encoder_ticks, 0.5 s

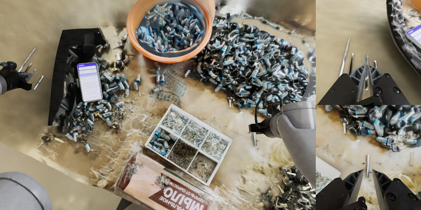R joints -4 -48 -30 -70 95 51 4, 493 -257 65, 10 5 -99, 48 -88 1, 19. L joints 132 -18 -99 -66 -66 9 -23, 305 624 36, 61 5 -79, 3 -100 -4, 5. Camera 161 -11 953, 27 13 -95, 44 -90 0
2003,1504,1701,1252,3133,2632,2088,19,3554,1841,925,1294,1298,2154,1788,5

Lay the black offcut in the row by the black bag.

1972,1468,1696,1308,3132,2610,2106,20,3462,1820,1004,1333,1325,2146,1778,0
